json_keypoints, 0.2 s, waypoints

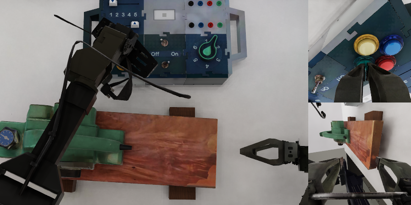R 322 -219 133, 7 92 -39, -2 -39 -92, 69. L 561 30 100, 22 -11 -97, 68 73 7, 0. Camera 295 -14 907, 17 -1 -98, -1 -100 0
{"right": {"points": [313.6, -329.1, 180.0, 322.7, -201.6, 173.5, 321.0, -236.7, 91.7]}, "left": {"points": [535.1, 43.1, 216.5, 568.0, 37.5, 100.8, 554.4, 23.0, 99.3]}}

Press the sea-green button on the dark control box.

{"right": {"points": [313.8, -328.9, 180.0, 322.8, -201.1, 174.1, 321.2, -236.9, 91.0]}, "left": {"points": [533.7, 44.0, 235.8, 566.2, 38.8, 120.0, 552.6, 24.3, 118.5]}}
